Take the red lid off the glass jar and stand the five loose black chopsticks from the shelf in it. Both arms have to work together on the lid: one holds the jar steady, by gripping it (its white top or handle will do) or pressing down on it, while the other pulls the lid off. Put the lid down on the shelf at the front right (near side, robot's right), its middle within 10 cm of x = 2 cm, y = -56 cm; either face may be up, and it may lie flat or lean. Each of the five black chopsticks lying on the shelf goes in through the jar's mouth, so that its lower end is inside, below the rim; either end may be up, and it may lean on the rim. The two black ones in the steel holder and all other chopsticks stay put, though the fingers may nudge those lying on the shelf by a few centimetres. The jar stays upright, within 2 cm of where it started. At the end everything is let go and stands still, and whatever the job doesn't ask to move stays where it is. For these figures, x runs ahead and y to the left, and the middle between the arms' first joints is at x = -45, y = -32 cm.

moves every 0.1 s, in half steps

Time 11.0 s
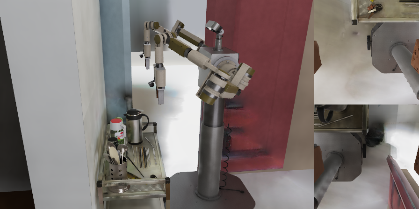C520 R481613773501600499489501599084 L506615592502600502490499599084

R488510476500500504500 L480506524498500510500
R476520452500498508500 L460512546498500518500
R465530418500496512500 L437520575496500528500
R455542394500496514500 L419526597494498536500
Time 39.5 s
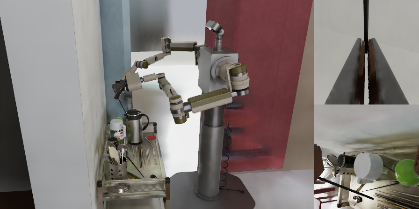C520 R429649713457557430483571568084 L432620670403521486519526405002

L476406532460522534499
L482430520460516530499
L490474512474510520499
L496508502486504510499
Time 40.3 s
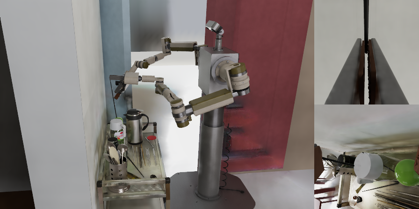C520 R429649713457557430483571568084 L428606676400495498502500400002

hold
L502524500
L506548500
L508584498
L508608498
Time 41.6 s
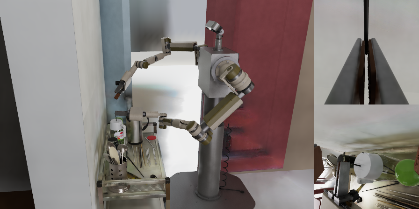C520 R429649713457557430483571568084 L434667675400495498502500400002

L508554502
L506536500
L502520500500500498523
L502514500500500498523
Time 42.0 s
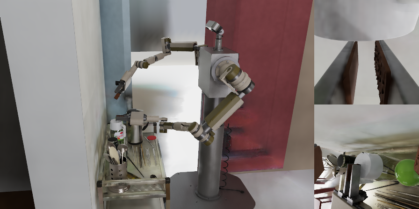C520 R429649713457557430483571568084 L435674675400496498502500400019

L500506502500500500509
hold
hold
hold
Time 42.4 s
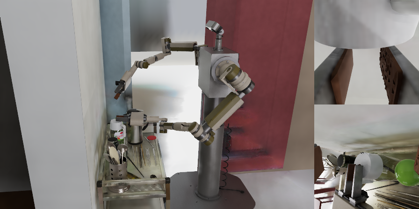C520 R429649713457557430483571568084 L435674675400496498502500400024

hold
hold
L528488498504498498500
L556478496508496496500
L566492483536484482500
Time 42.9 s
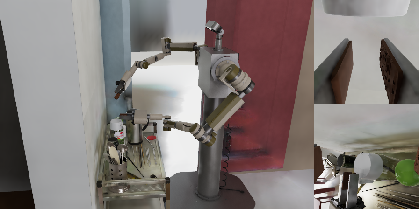C520 R429649713457557430483571568084 L442672674400499494506507400024

L566506467560472471500
L564532457564468461500
L560552451560466455500
L557574441550460448500
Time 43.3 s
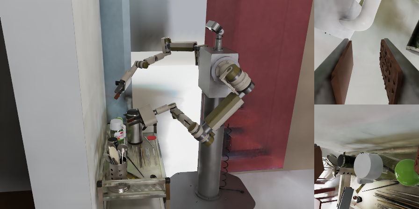C520 R429649713457557430483571568084 L456681664410537476540543419024

L553590434542460444500
L547596432532460444491
L543600428526460444491
L539596432528456444500
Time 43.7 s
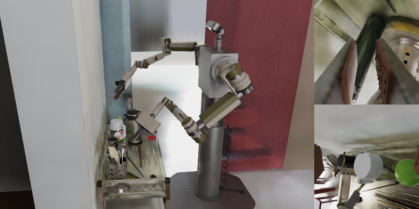C520 R429649713457557430483571568084 L466701651439573468574537444016

L539594430530452446500
L537588438532444450500
L539586442534438454500
L528584456532442464500
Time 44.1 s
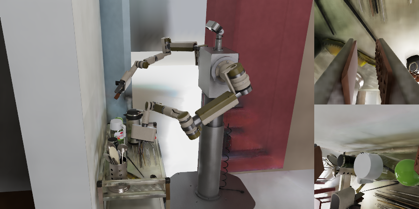C520 R429649713457557430483571568084 L475723638488597477599510492016

L520588466528444472500
L510582480514468484500
L504574490502492496500
L504552500
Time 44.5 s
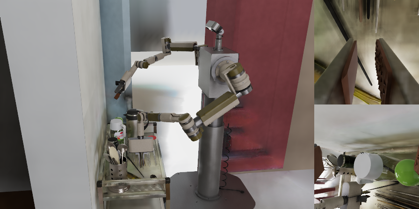C520 R429649713457557430483571568084 L477739634502599485599500512016

L504532502
L500516502
L500504500
L500500500
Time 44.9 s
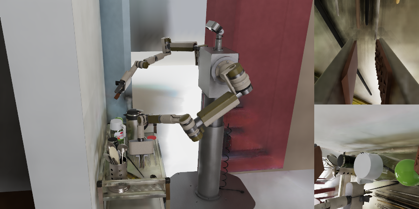C520 R429649713457557430483571568084 L477742634502599485599500512016

hold
L500506500500500500494
L502514500500500498494
L502514500
L500512500
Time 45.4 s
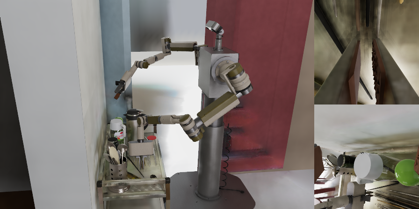C520 R429649713457557430483571568084 L477744634502599484599500512010

L500510500
L500508500
L500504506
L500502510
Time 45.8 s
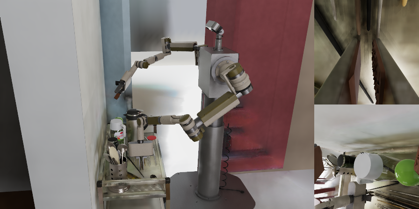C520 R429649713457557430483571568084 L477745635502599484599500511010

L500502512
L500502514
L500500514
L500500512
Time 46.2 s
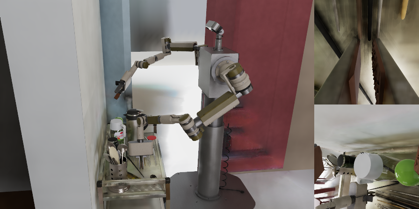C520 R429649713457557430483571568084 L476745637502599484599500511010

L500502512
L498500514
L500500510502500500490
L502502504502500500490
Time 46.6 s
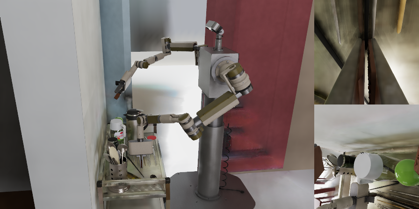C520 R429649713457557430483571568084 L476745640502599485599500511002

hold
hold
hold
hold
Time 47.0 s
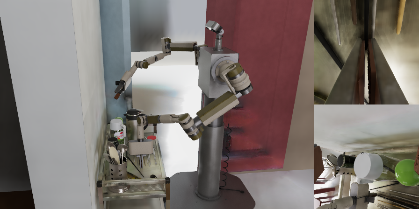C520 R429649713457557430483571568084 L476745640502599485599500511002

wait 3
L490478500
L480456498498502502499
L464420500488514508499
L454394506480524512499
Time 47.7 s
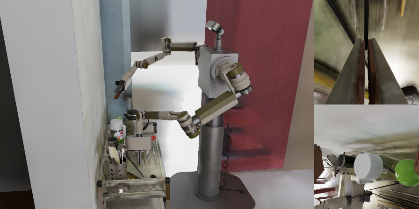C520 R429649713457557430483571568084 L472734639498598479600503505002

L448380514476528516499
L450376516474530518499
L450374522474532518499
L452374526474534520499
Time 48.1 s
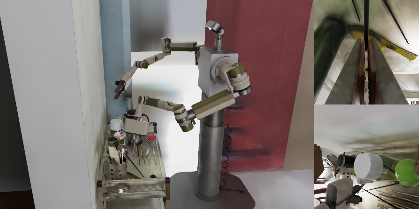C520 R429649713457557430483571568084 L462708642480591463597514481002

L454374528474534522499
L454376532474534522499
L456376536474534524499
L458376538474532526499
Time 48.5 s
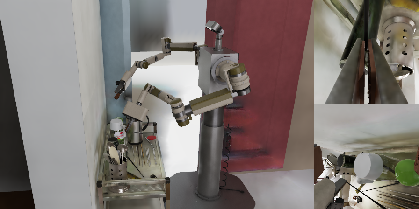C520 R429649713457557430483571568084 L453685647458579455587522457002

L458376538476532526499
L458376540476532528499
L458376540476532528499
L460378540478532528499
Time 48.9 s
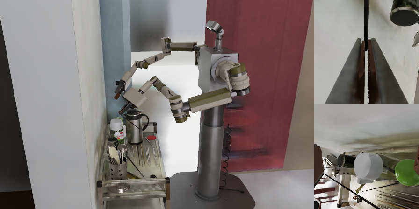C520 R429649713457557430483571568084 L443655656430556456566527430002

L462376542480532530499
L462376540480530530499
L464376540478532532499
L466376544476534534499
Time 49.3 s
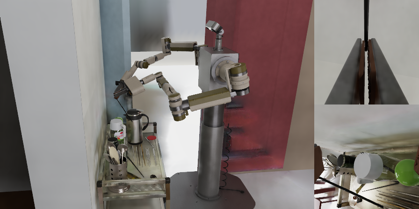C520 R429649713457557430483571568084 L435628666410531469540526412002

L468382542470536534499
L470384540466538536499
L476412530466534532499
L482440520466530526499
